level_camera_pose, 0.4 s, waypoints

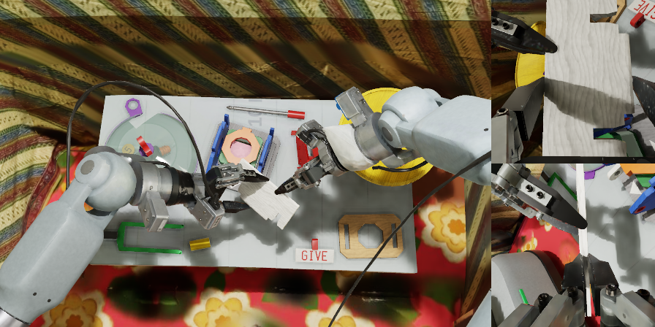R 63 1125 260, -66 71 -23, 52 66 54, 6. L 21 1151 261, 85 52 5, -42 74 -52, 74. Camera 1316, 0 96 27, 100 0 0
R516781315434571477552566554006 L505788315585552505458574448074

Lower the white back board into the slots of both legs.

R516781315434571477552566554000 L505788315585552505458574448087
